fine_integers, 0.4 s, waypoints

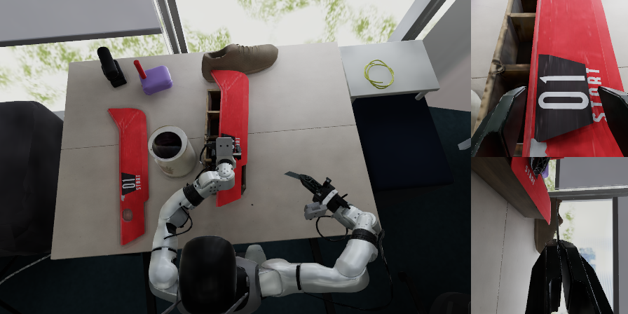R 270 -253 217, 74 63 -22, 23 7 97, 2. L 417 -32 134, 83 -7 -55, -6 -100 3, 62. Camera 47 -48 1059, 34 -1 -94, -5 -100 -1
27035,-25284,21723,9854,19010,15912,180,41703,-3150,13412,27137,-583,14672,6167

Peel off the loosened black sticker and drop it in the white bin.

27055,-25286,21722,9853,19010,15912,0,41749,-3130,12387,27195,-576,14619,6171
